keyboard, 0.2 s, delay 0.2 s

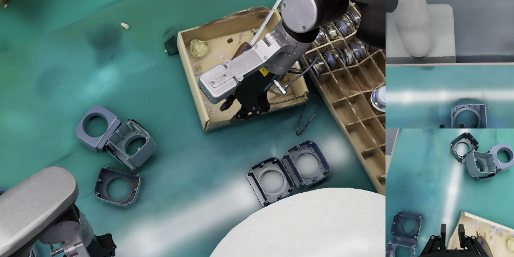R 68 906 308, -40 87 -30, -58 1 81, 21. L -169 1028 63, 11 96 -24, -90 0 -44, 25. Camera 1074, 0 96 29, 100 0 0

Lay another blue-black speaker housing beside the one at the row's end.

L> d18 r3 w34 i5 e12 j1
